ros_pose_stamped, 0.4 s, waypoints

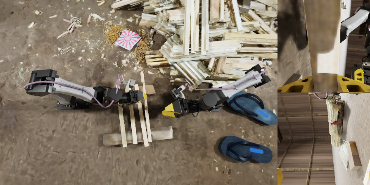R -84 -129 277, -17 98 1, -1 1 -100, 92. L 5 -31 177, 13 -95 -29, 3 -29 96, 24. Camera -221 -3 1031, 28 0 -96, 1 -100 0
right_pose: {position: {x: -0.0843, y: -0.1289, z: 0.2772}, orientation: {x: -0.702, y: -0.060, z: 0.064, w: 0.706}}
right_gripper: {position: 0.0920}
left_pose: {position: {x: 0.0050, y: -0.0312, z: 0.1769}, orientation: {x: 0.802, y: 0.053, z: 0.043, w: 0.593}}
left_gripper: {position: 0.0239}

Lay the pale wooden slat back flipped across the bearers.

right_pose: {position: {x: -0.0906, y: -0.1449, z: 0.3183}, orientation: {x: -0.708, y: -0.051, z: 0.048, w: 0.703}}
right_gripper: {position: 0.0922}
left_pose: {position: {x: 0.0071, y: -0.0345, z: 0.1336}, orientation: {x: 0.903, y: 0.062, z: 0.037, w: 0.424}}
left_gripper: {position: 0.0124}
